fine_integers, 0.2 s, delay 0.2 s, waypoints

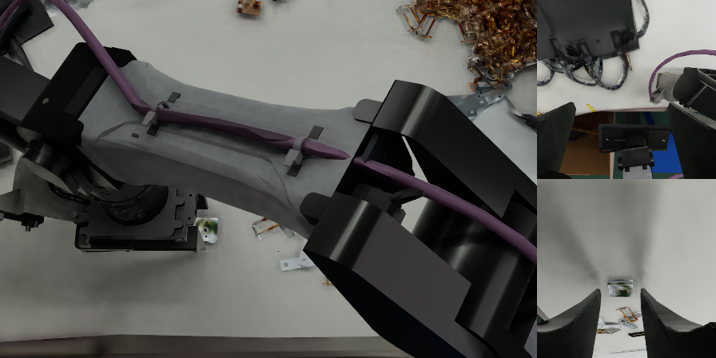R 207 82 22, 0 -2 -100, 100 -2 0, 37. L 270 305 306, 44 0 -90, 2 -100 1, 87. Camera 0 -2 703, 35 2 -94, 0 -100 -2
20665,8243,2170,22353,21924,-170,3679,27005,30496,30646,30542,389,7129,8700

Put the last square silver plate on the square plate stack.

18666,1243,7170,18018,25571,23,3248,27013,30500,30659,30541,380,7142,8700
